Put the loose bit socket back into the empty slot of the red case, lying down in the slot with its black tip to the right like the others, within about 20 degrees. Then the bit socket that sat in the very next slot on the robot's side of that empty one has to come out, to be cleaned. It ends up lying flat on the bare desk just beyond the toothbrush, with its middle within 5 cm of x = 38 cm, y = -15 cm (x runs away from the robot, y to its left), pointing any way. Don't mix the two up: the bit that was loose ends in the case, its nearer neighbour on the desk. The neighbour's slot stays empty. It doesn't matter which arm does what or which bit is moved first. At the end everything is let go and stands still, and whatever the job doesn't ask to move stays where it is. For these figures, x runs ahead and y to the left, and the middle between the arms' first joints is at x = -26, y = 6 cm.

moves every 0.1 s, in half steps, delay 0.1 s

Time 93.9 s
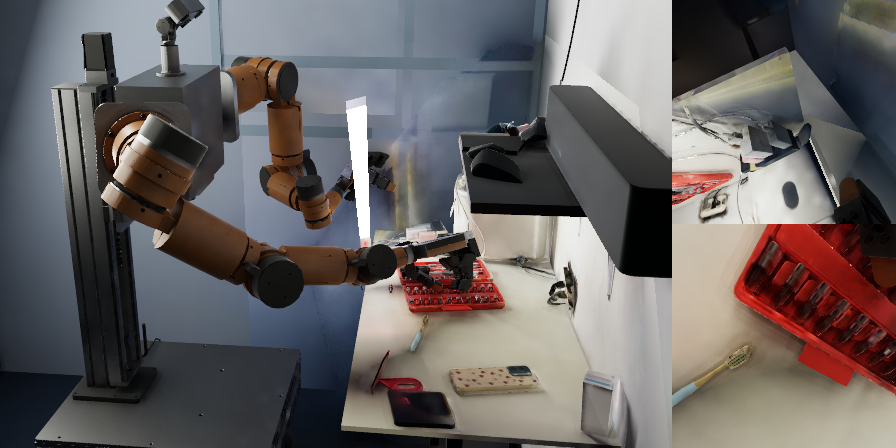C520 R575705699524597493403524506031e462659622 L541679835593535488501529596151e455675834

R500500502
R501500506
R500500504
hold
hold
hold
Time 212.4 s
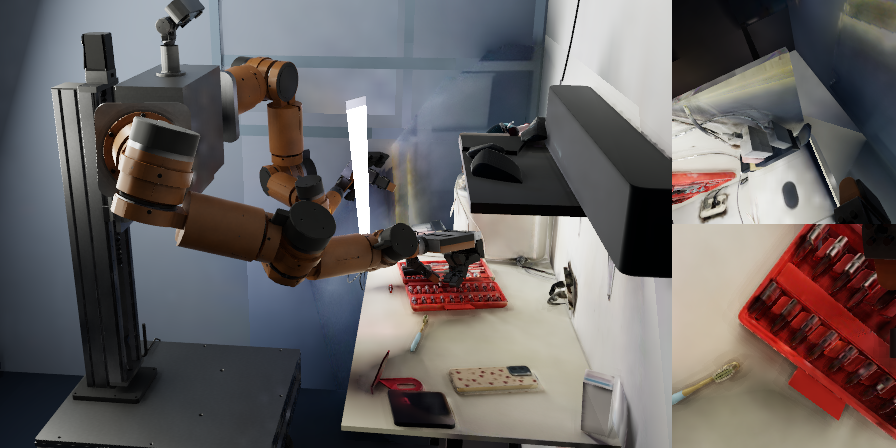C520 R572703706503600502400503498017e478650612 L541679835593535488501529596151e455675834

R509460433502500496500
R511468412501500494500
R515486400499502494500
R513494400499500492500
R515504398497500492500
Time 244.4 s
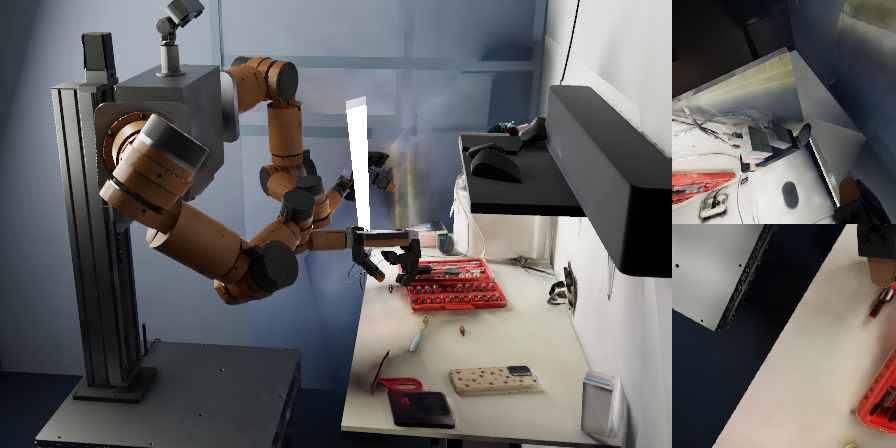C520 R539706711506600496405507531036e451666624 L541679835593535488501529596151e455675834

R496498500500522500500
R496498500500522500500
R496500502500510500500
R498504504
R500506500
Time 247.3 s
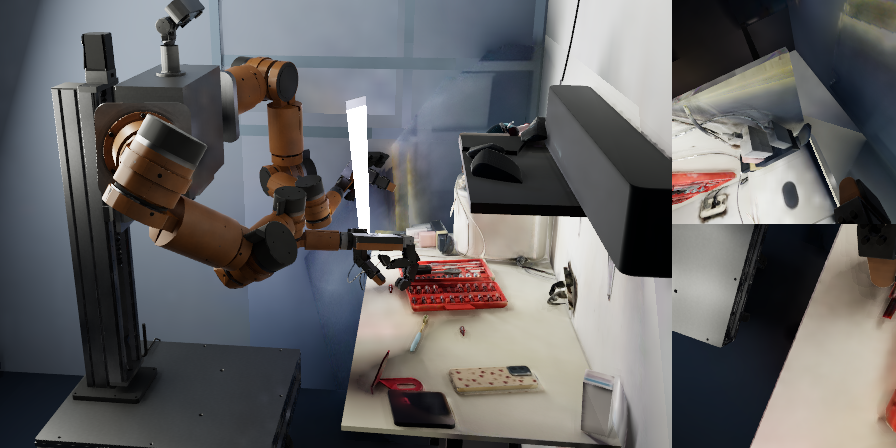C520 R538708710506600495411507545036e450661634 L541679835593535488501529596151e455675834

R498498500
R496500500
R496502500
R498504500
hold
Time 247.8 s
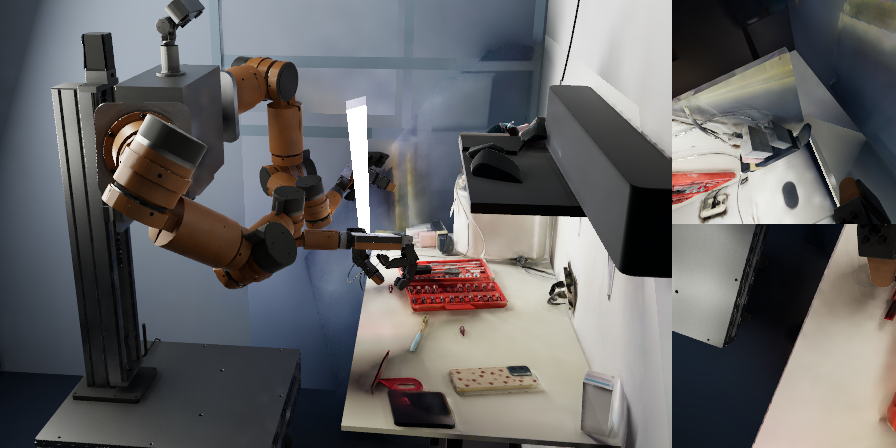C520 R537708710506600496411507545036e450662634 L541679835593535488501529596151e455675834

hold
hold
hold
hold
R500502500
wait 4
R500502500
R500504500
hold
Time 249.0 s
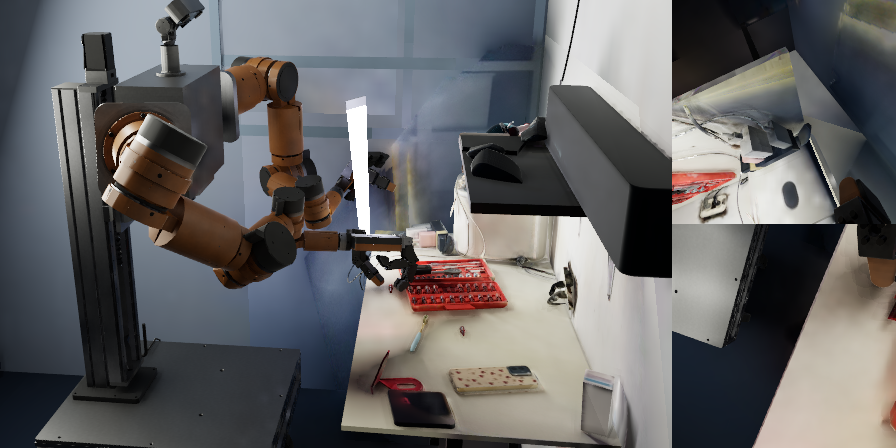C520 R537709710506600495411507545036e450662634 L541679835593535488501529596151e455675834

hold
hold
hold
R498502500500500500494
R498504502500500500494
hold
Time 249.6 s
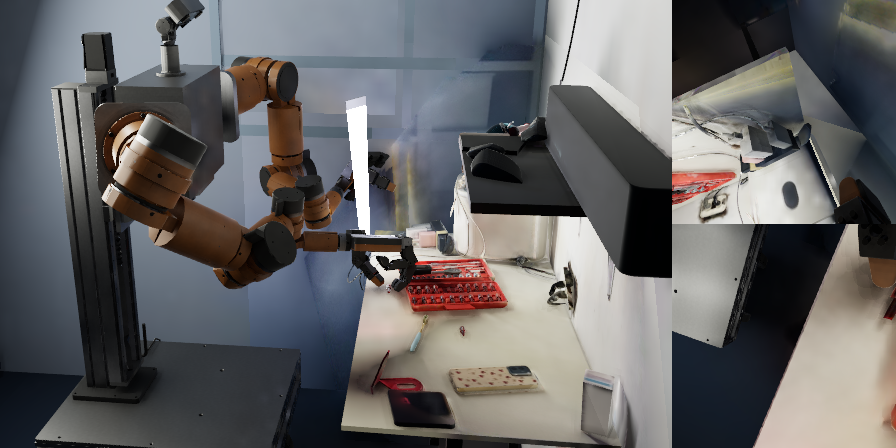C520 R537709710506600496411507545030e450662634 L541679835593535488501529596151e455675834

hold
hold
hold
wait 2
R498502500
R496504500
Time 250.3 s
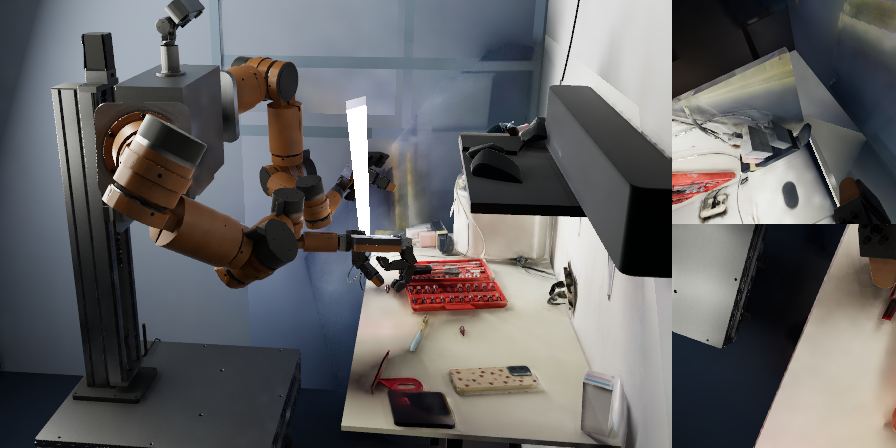C520 R537710711506600495411507545030e450661635 L541679835593535488501529596151e455675834

hold
hold
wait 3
R500502500
hold
hold
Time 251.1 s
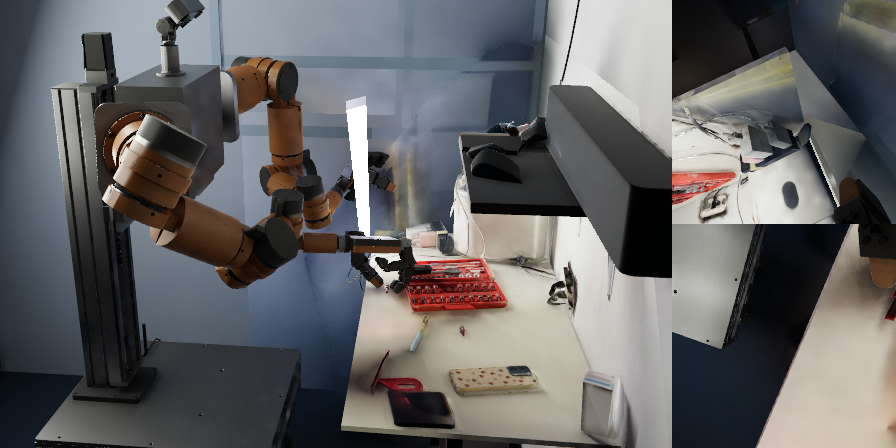C520 R537710711506600495411507545030e451661634 L541679835593535488501529596151e455675834

hold
hold
R500502500
R500504500
hold
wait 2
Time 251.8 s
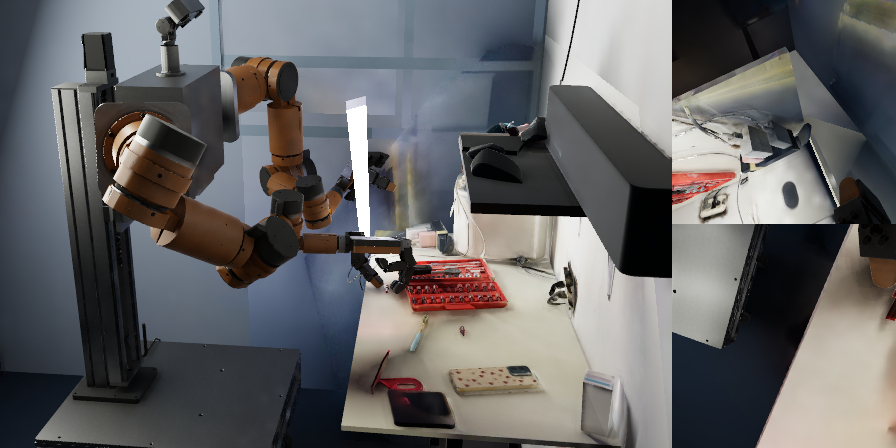C520 R537710711506600495411507545030e451661634 L541679835593535488501529596151e455675834

hold
R498502500500500500493
R496504500500500500493
R496502500
hold
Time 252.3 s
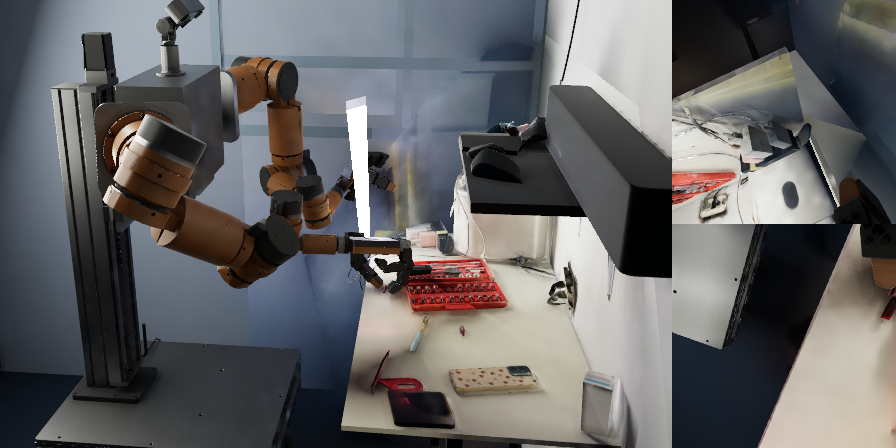C520 R536711711506600495411507545023e452661634 L541679835593535488501529596151e455675834

hold
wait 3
R498498500500500500506
R500494500500500500506
R500496500500488500500
R498498502500476500500
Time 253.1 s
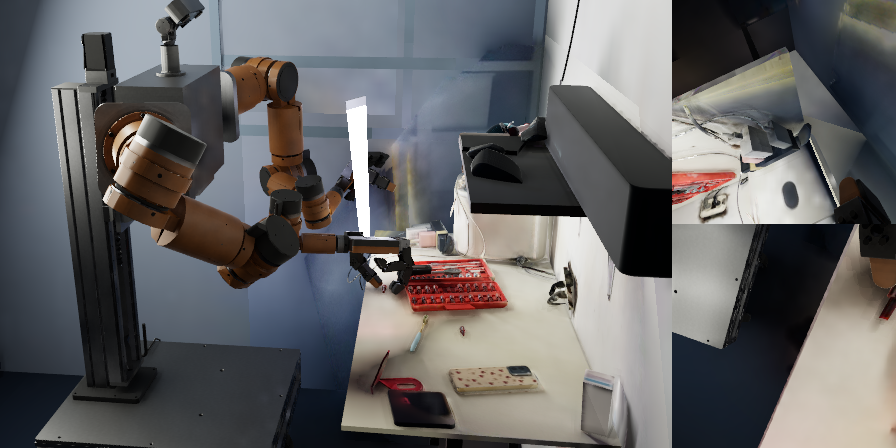C520 R536710711506600495410507543030e452661633 L541679835593535488501529596151e455675834

R500500498500476500500
R500500498500476500500
R500500498500474500500
R502500496500474500500
R502500496500486500500
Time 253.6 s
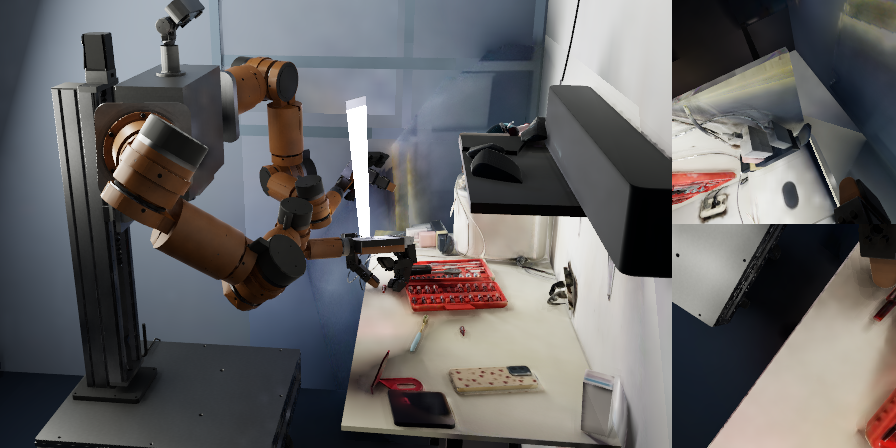C520 R535710712507600497402507519030e457666618 L541679835593535488501529596151e455675834

R504500496
hold
hold
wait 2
R498502500500500500494
R496504498500500500494
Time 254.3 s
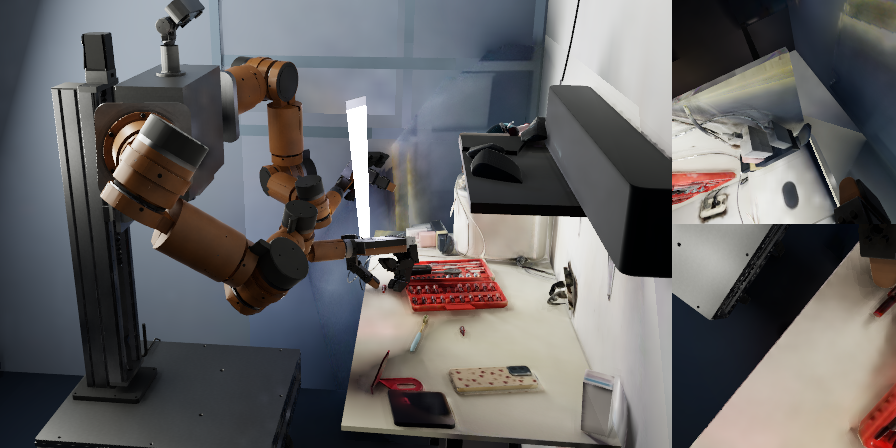C520 R535710711507600497401507516027e458666614 L541679835593535488501529596151e455675834

R496504500
R498504500
hold
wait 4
R500502500
hold
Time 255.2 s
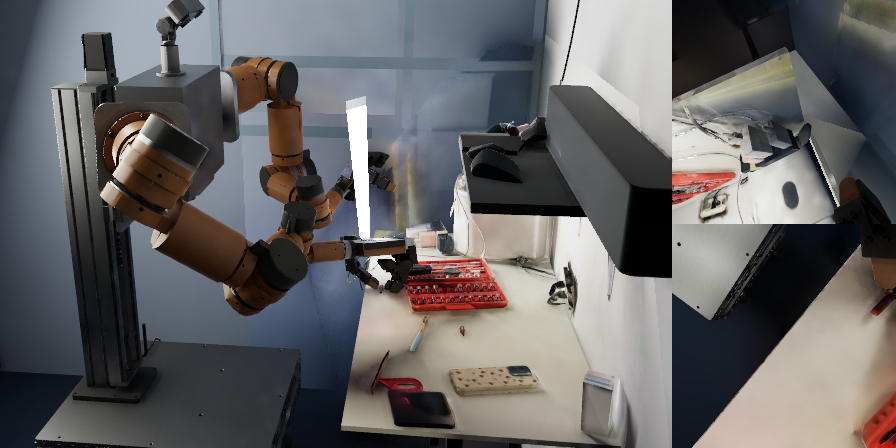C520 R535711711507600497402507516024e458666614 L541679835593535488501529596151e455675834

hold
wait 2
R500500500498500496500
R500500500497500492500
R498502500500500496493
R498502500498500498493
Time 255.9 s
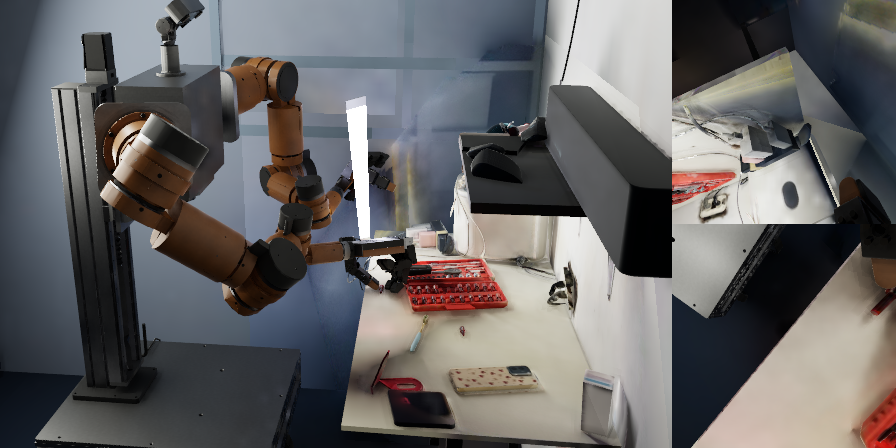C520 R535711711509599496402510516022e457667614 L541679835593535488501529596151e455675834

hold
hold
hold
hold
hold
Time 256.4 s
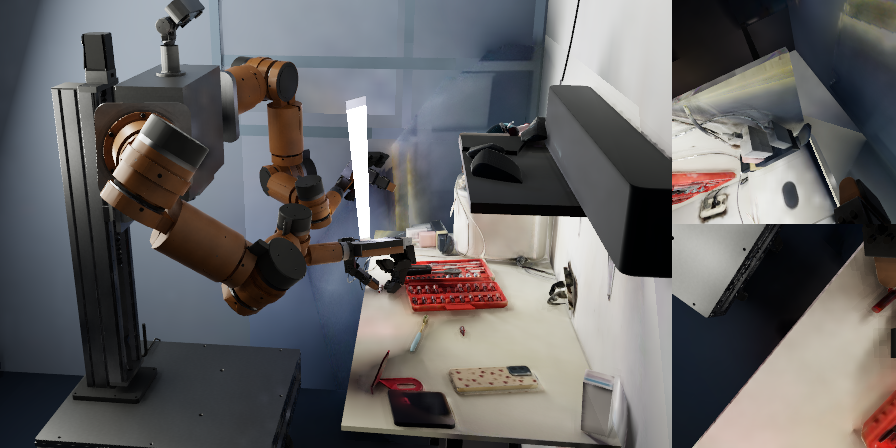C520 R535711711510599496402511516017e457667614 L541679835593535488501529596151e455675834

hold
R500502500
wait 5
R498502500500500500494
R498504500500500500494
hold
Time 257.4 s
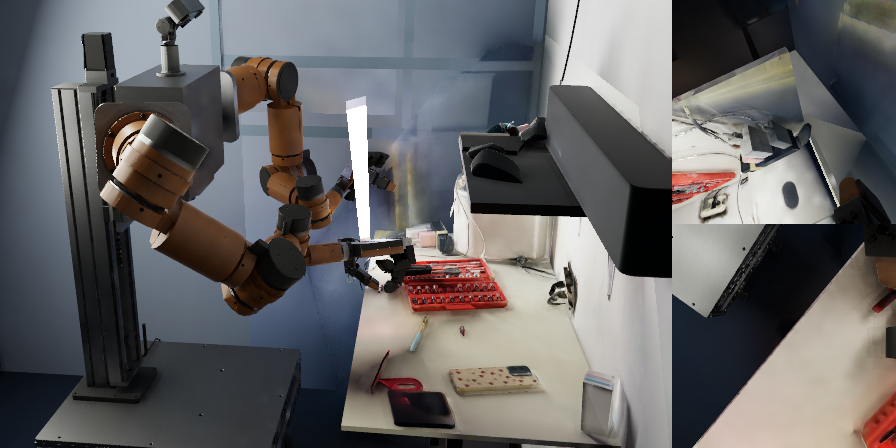C520 R535712711510599496402511516013e457667615 L541679835593535488501529596151e455675834

hold
hold
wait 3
R498498500
R498496500
R500494500
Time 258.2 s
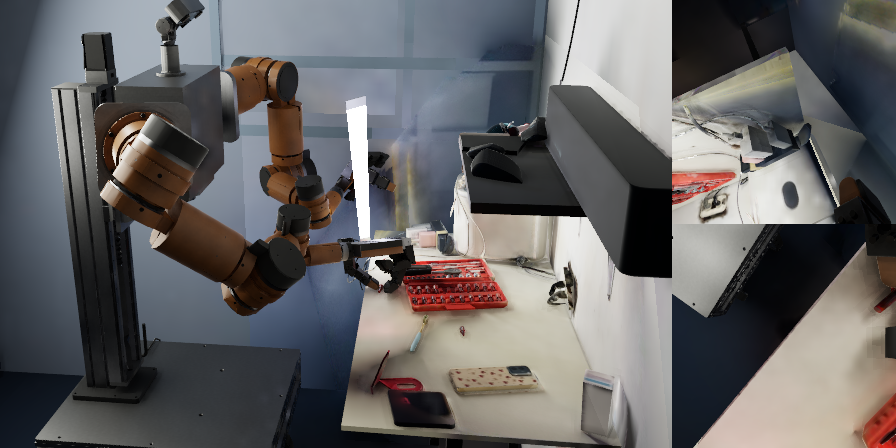C520 R534712711510599495402511516012e457667615 L541679835593535488501529596151e455675834

R500494500
R500494500
R500494500
R500496500
hold
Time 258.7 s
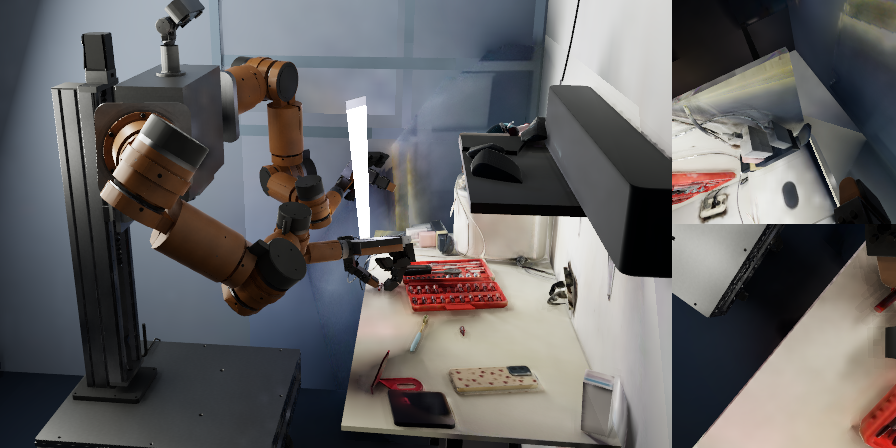C520 R534710711510599495402511516012e457667614 L541679835593535488501529596151e455675834

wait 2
R500494500
R500488500
R504480500
R508472499502498500500
R518480498
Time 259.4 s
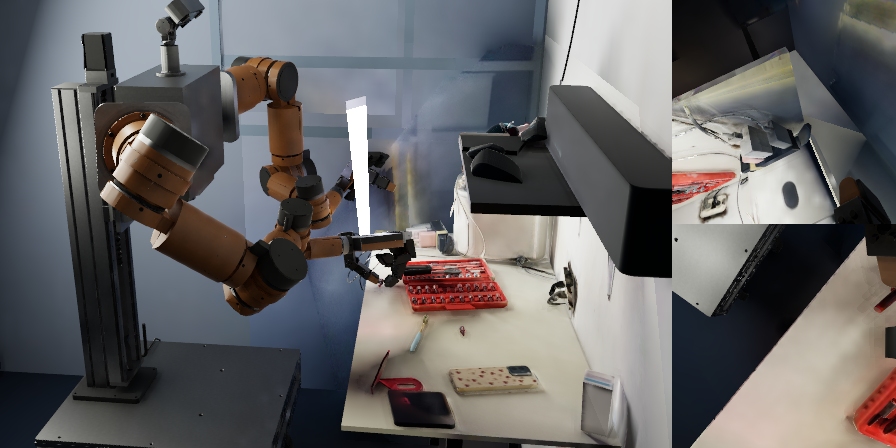C520 R535707711510599496402511515012e458666614 L541679835593535488501529596151e455675834

R526490497500498500500
R526490497
R524490497500498498500e502498498
R526496497e498500498
R526500495500498500500
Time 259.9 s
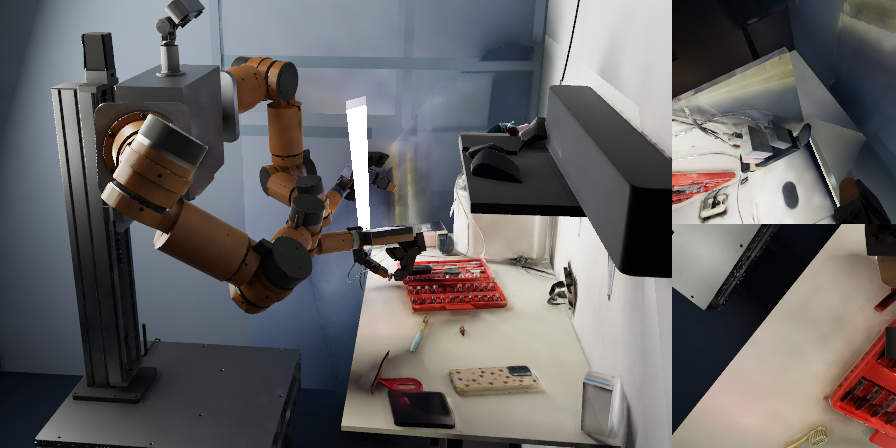C520 R541703711511599496402512513012e461665612 L541679835593535488501529596151e455675834

R526498497500496500500
R528498497
R528500497500498500500
R518500498e494502501
R518500496500498498500e492504501
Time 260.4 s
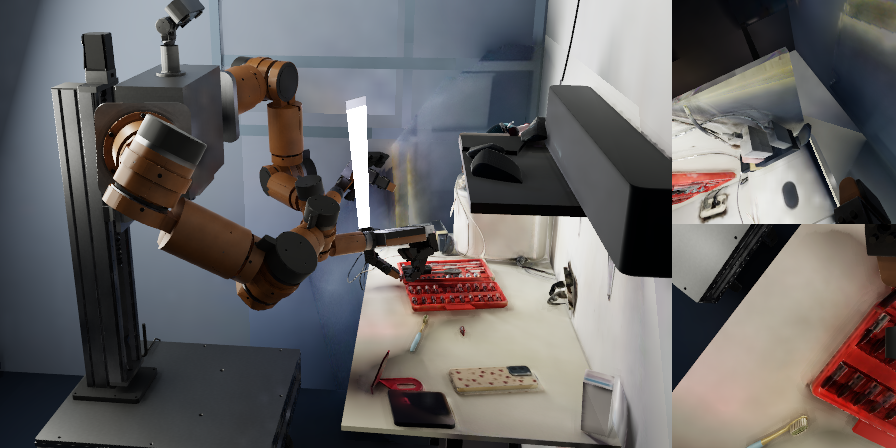C520 R548703710511599496401512510012e465662612 L541679835593535488501529596151e455675834

R522502498502496500500
R528500495
R528500495500498500500
R528500497500496498500
R520500498e495502507
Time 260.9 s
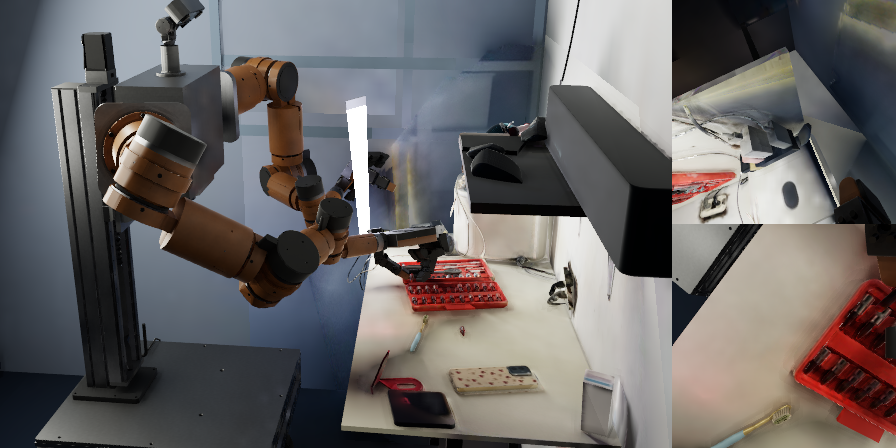C520 R555703710512599498401512507012e466661612 L541679835593535488501529596151e455675834

R518502496e493502509
R522502498500498502500
R526500497500496500500
R530500497500496498500
R524502497
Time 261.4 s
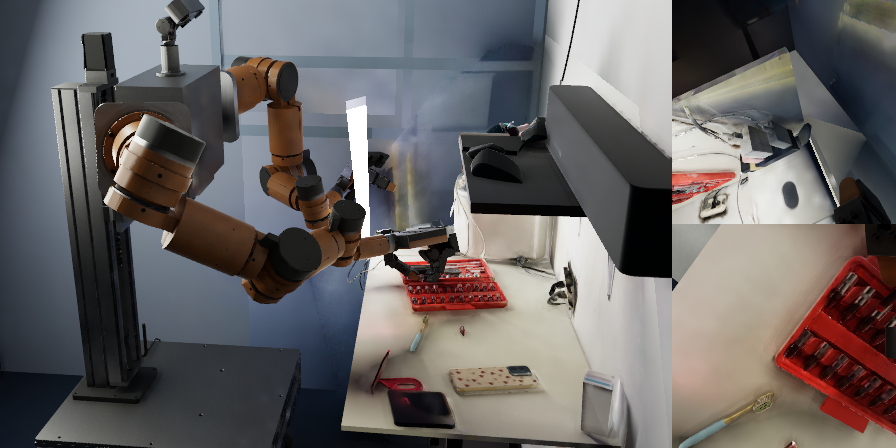C520 R561704709513599498401513504012e468659613 L541679835593535488501529596151e455675834

R520500496e495498513
R522500498500498500500e495498513
R520502498
R520500498502498500500
R516500498
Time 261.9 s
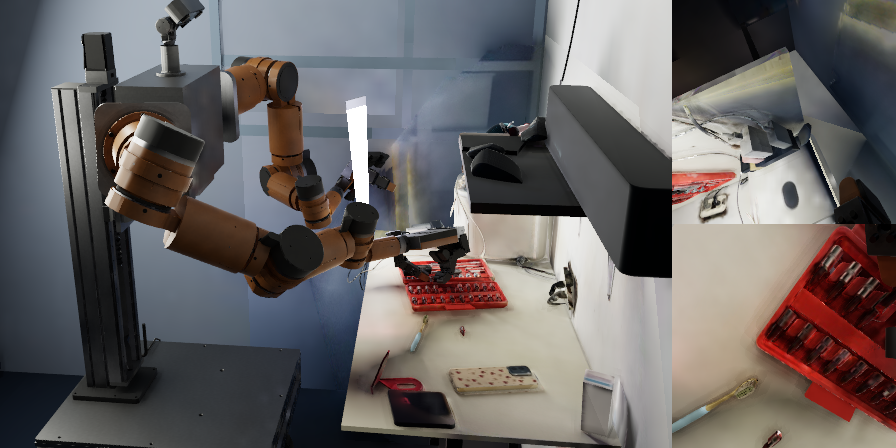C520 R567704708513599498401513503012e469657616 L541679835593535488501529596151e455675834

R514502496
R514502498500498500500
R512500501
R512500499
R510500499
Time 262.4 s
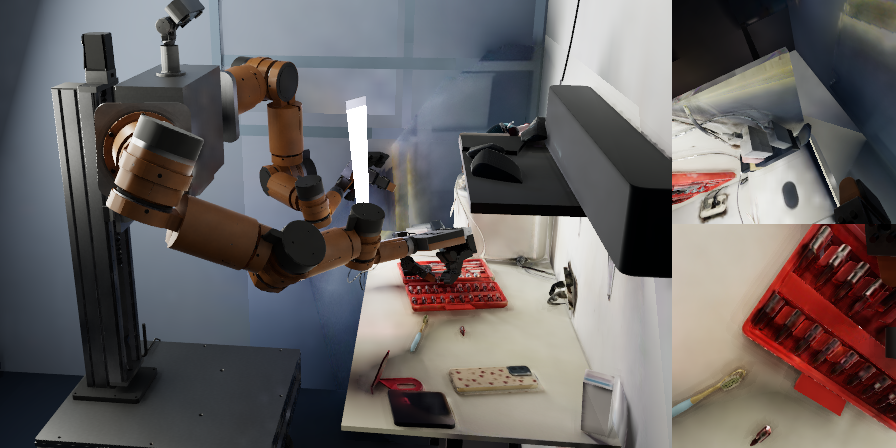C520 R571704708513599499401513501012e470656618 L541679835593535488501529596151e455675834

R510500499
R506500499e490498515
R506500499498498498500e490500515
R506500499
R506500499
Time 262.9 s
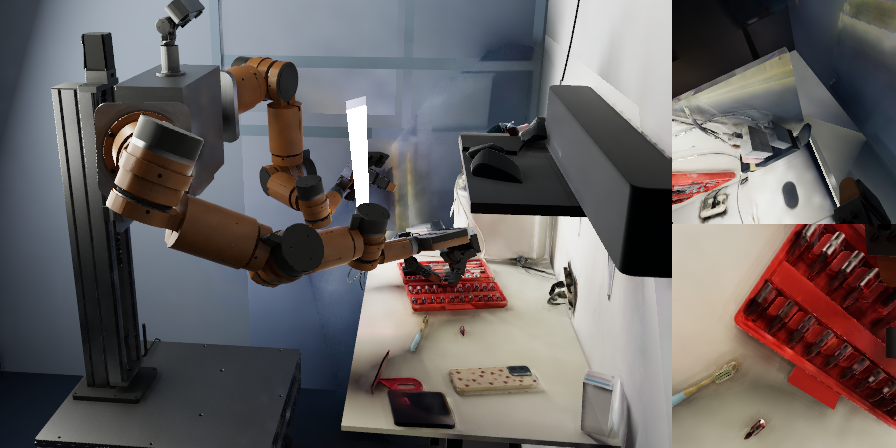C520 R573704707514599498401514500012e469655621 L541679835593535488501529596151e455675834

R506500501
R504502502
R504502500
R506500499
R506500499
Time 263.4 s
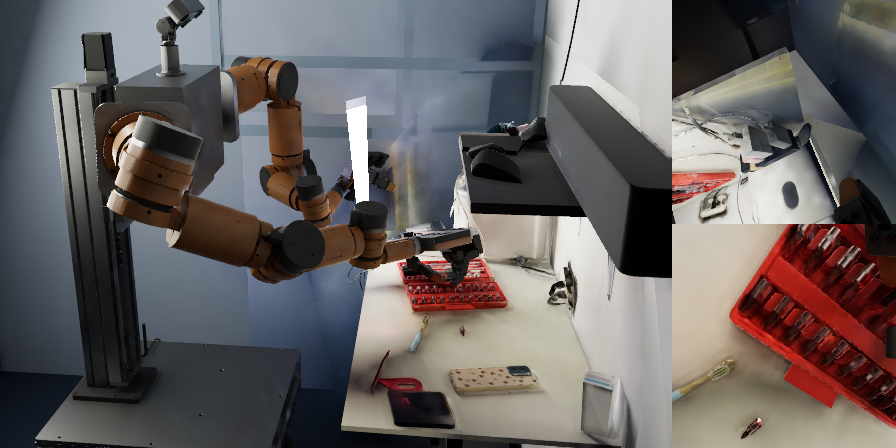C520 R574704707513599498401513500012e470653623 L541679835593535488501529596151e455675834

R504500500
hold
R504500500
R504500500
R504500500
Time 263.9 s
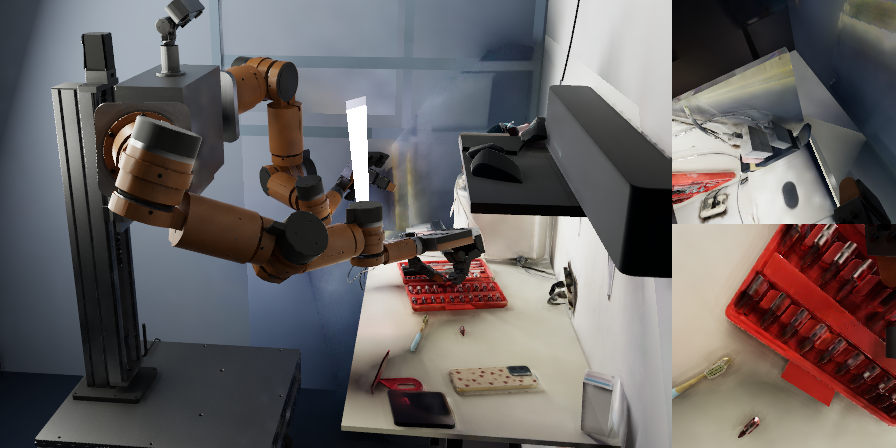C520 R576704707514599498401514500012e471652622 L541679835593535488501529596151e455675834

R504502500
R506500499
R504500500
hold
hold
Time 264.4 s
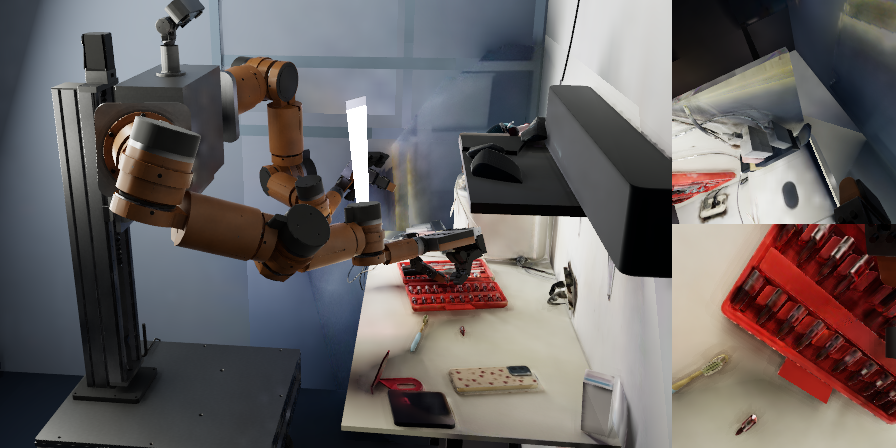C520 R577704707514599498401514500012e473651623 L541679835593535488501529596151e455675834

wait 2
R500502500502498496500
R500504498501498492500
R500508496495498492500
R504506498
R504504498
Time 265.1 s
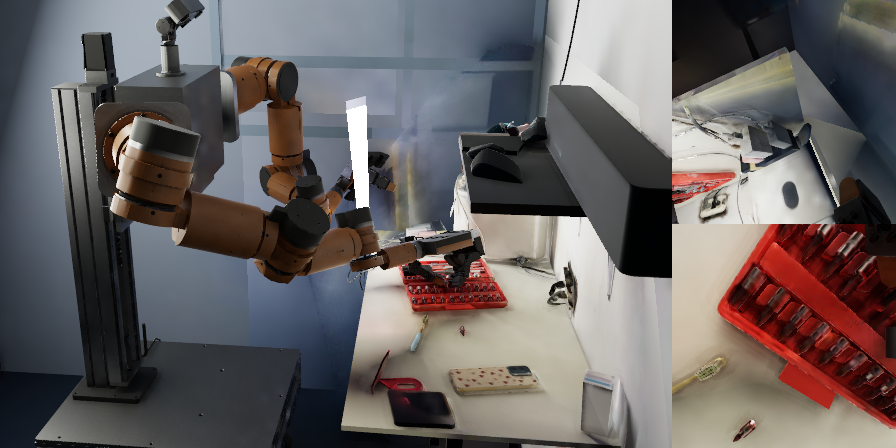C520 R576706707516599499401516499012e473652622 L541679835593535488501529596151e455675834

R500500500500500500500
R500500500
R506492499
R506492497
R504494498
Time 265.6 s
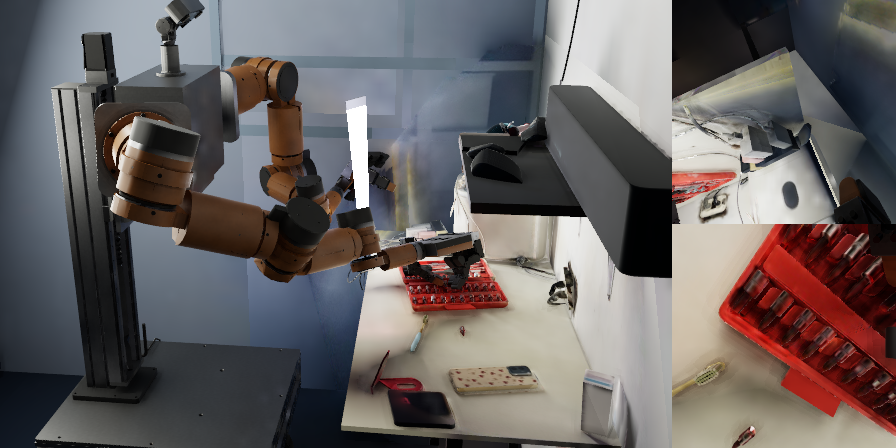C520 R575707707514599499401514499012e473651622 L541679835593535488501529596151e455675834

R506496495499502492500
R508498495499504488500
R504498498497502490500
R502496498
R500494498
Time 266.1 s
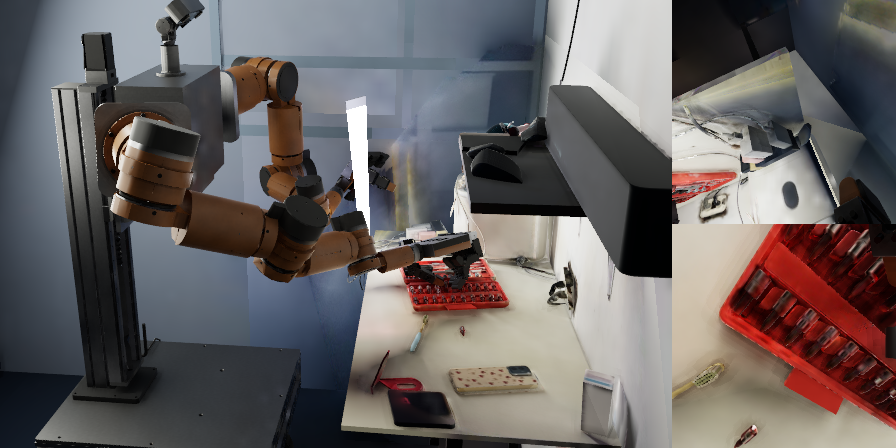C520 R576707707518598498402518501012e473652623 L541679835593535488501529596151e455675834

R498494498e486510504
R498494500e485510506
R496496500
R498494500
R502494500
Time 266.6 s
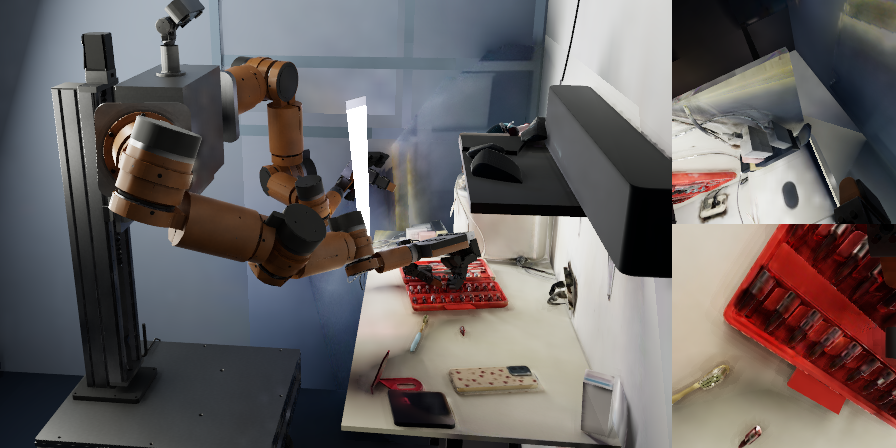C520 R574707707518598498402518501012e470654623 L541679835593535488501529596151e455675834

R504494500
R504494500
R504494500
R504494500
R504494500
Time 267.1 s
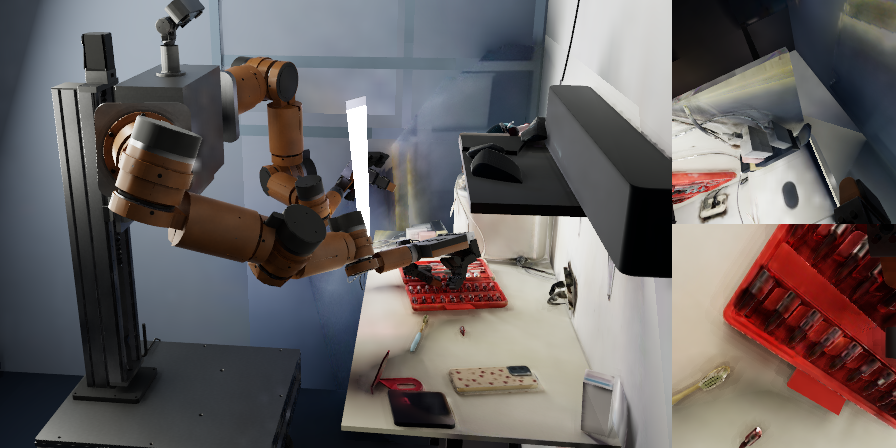C520 R574708707518598498402518501012e470654623 L541679835593535488501529596151e455675834

R502494500
R502494500
R504494500
R504494500
R504494500
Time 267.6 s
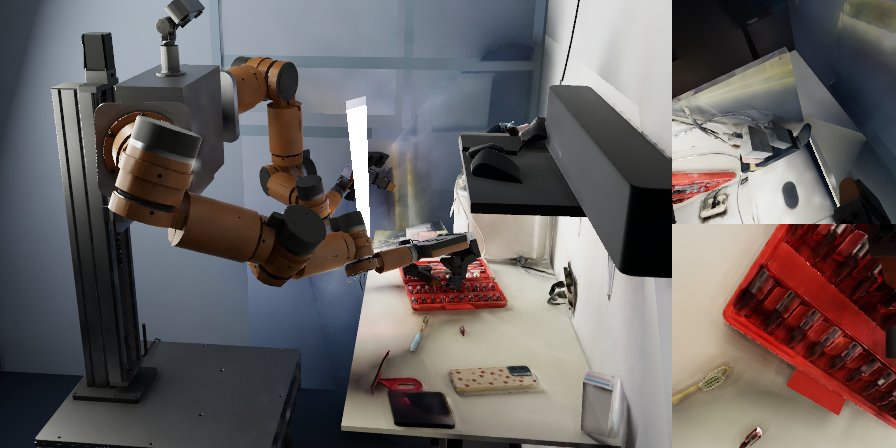C520 R574708707518598498402518501012e470654623 L541679835593535488501529596151e455675834

R504494500
R504492500
R504490500
R504490500
R504492500
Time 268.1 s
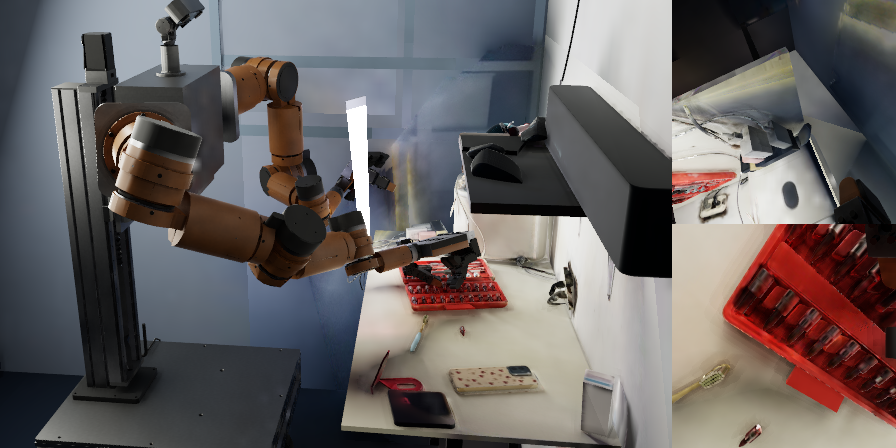C520 R574707707519598498402519501012e470654623 L541679835593535488501529596151e455675834

R504492500
R506490499
R506490497
R508492497
R508494499
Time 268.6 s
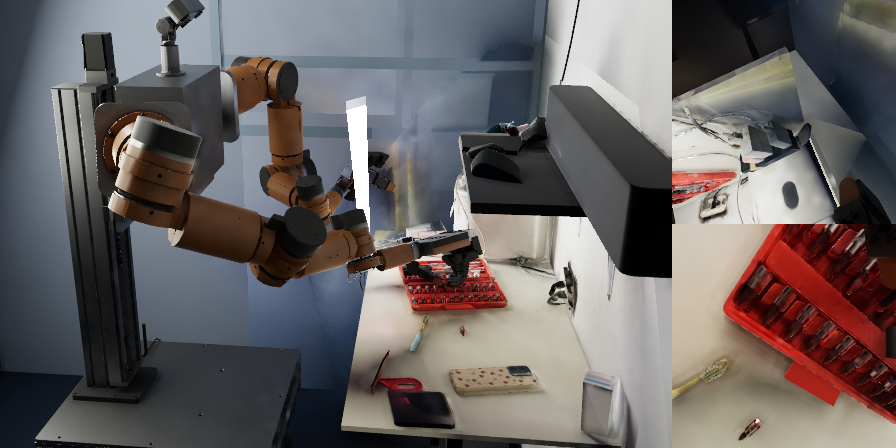C520 R575706706519598498402519501012e471654622 L541679835593535488501529596151e455675834

R508494499
R506494497
R504494498
R506496499
R506496499
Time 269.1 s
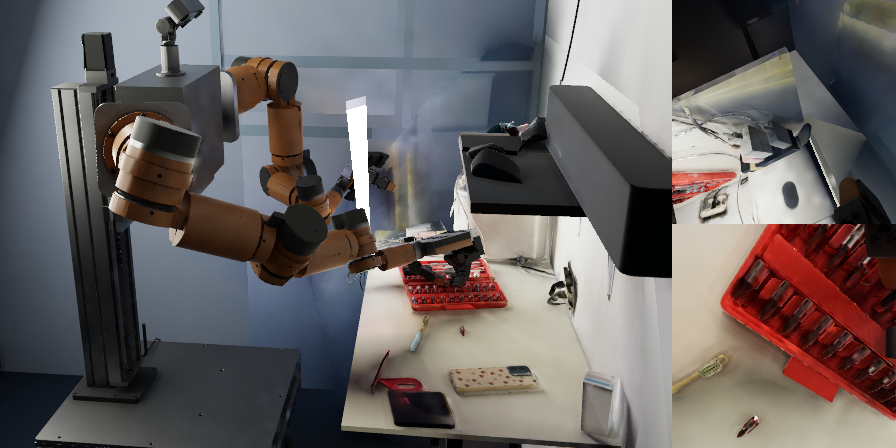C520 R576705706518598498402518501012e471653622 L541679835593535488501529596151e455675834

R506494499
R504494500
R504494500
R502496500
R502496500
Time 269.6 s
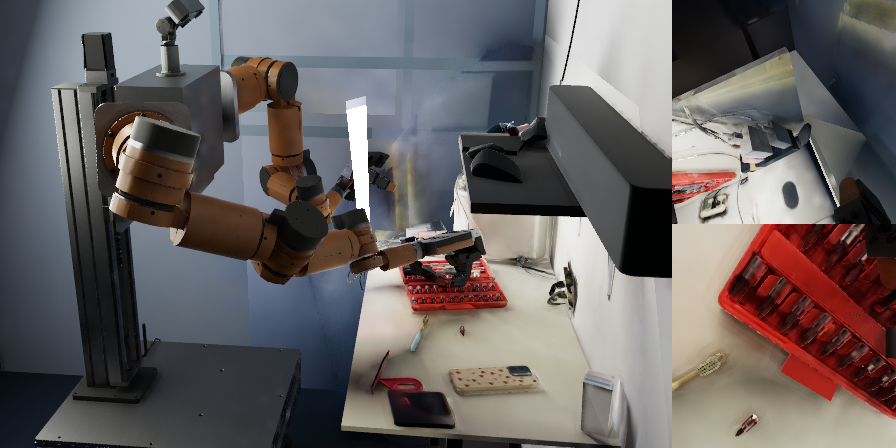C520 R577705706518598498402519501012e472653623 L541679835593535488501529596151e455675834

R502496500
R502496500
hold
hold
hold
